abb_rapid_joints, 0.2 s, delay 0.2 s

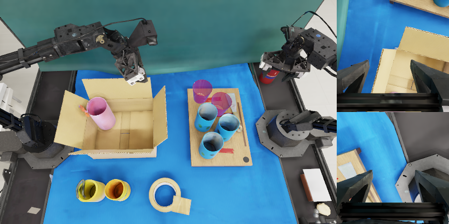R joints -64 -38 44 -4 81 46, 163 -410 183, 9 -3 -100, -34 -94 -1, 59. L joints 21 -3 2 -3 66 8, 146 68 269, 11 -42 -90, -97 -24 0, 60. Camera -283 -5 817, 45 -1 -89, -4 -100 -1
T_ROB_R: MoveAbsJ [-64.0,-38.1,43.7,-4.0,80.5,46.2], vmax, fine, tool0;
T_ROB_R: g_MoveTo 58.8;
T_ROB_L: MoveAbsJ [21.3,-3.1,2.3,-3.1,65.6,7.6], vmax, fine, tool0;
T_ROB_L: g_MoveTo 60.2;

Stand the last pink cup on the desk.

Stop;
